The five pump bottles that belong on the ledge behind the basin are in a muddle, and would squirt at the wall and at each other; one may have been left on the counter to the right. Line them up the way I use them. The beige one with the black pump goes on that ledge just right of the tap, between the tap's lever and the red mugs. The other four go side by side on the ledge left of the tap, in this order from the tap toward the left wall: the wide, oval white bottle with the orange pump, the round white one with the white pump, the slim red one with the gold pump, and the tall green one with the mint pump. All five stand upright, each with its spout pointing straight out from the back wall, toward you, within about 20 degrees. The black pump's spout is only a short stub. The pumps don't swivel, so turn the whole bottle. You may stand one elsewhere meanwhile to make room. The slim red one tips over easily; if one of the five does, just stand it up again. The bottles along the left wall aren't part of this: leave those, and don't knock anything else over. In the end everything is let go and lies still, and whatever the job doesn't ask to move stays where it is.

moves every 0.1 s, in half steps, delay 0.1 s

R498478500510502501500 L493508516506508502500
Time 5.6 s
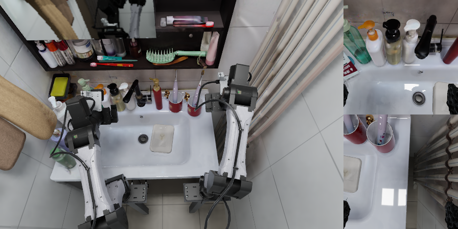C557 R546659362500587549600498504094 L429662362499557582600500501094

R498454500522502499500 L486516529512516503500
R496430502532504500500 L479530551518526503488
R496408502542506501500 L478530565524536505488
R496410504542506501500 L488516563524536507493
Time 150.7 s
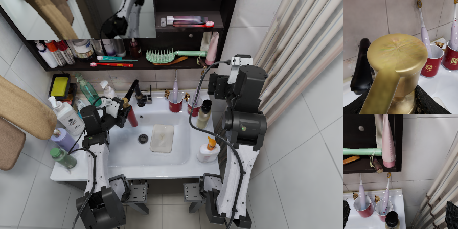C557 R544616362507538592600500492094 L448677375548528583586503449032

L406532538492464498490
L403524542494464498490
L399516548498462500490
L397504554500460500490
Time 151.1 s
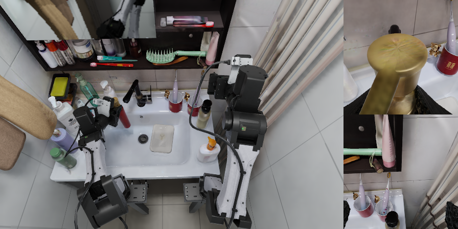C557 R544616362507538592600500492094 L435681379536531588593498462032

L396494556504460502490
L394492560506460504490
L392494562506458504490
L394498562504458502490
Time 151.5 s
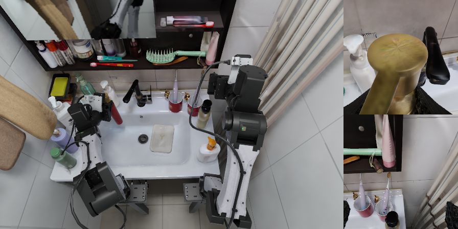C557 R544616362507538592600500492094 L421681387520532593598498479032

L394498564504456502490
L394498566506456502490
L402500558506458504490
L410504561506460502490
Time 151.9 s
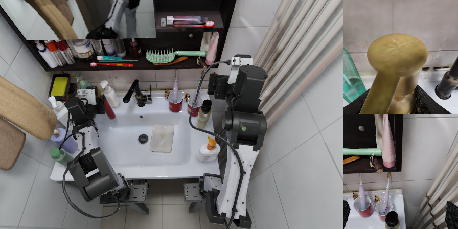C557 R544616362507538592600500492094 L411682394507532594600497493032

L422506559504462502490
L435504552506468502490
L447504549506472504490
L459504546506476502490
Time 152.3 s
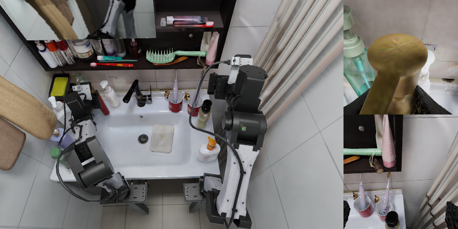C557 R544616362507538592600500492094 L402684401494533594600497507032

L463502546504478502490
L466502540504480502490
L470502530504484504490
L472504528504484504490
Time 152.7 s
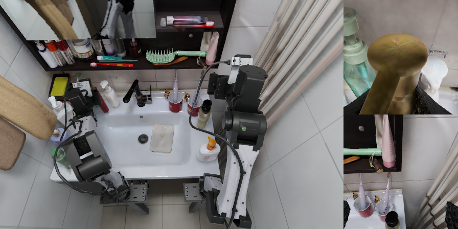C557 R544616362507538592600500492094 L400684405489533594599496513032

L474506529504486504490
L476506531504486504490
L476504533506486504490
L476502531506486504490
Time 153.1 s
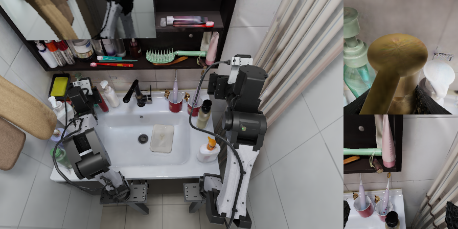C557 R544616362507538592600500492094 L399685408487533593599496516032

L478500525506486504490
L479500519506488504490
L479500517506490504490
L479500515504490504490
